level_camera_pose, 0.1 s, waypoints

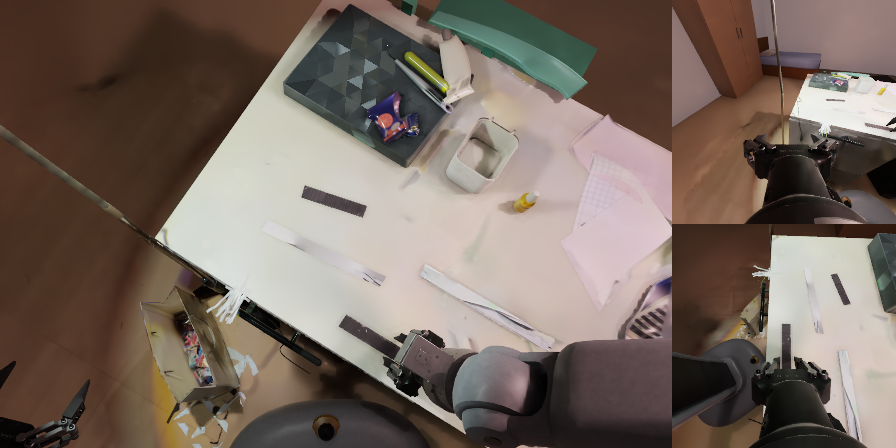R 90 874 5, -28 94 19, 52 -1 85, 31. L -372 734 -23, 17 60 78, 97 1 -22, 102. Camera 890, 0 97 23, 100 0 0
R522719251472594519552499585031 L407684244517560578597501478102

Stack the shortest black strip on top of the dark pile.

R520714256472594519552499585031
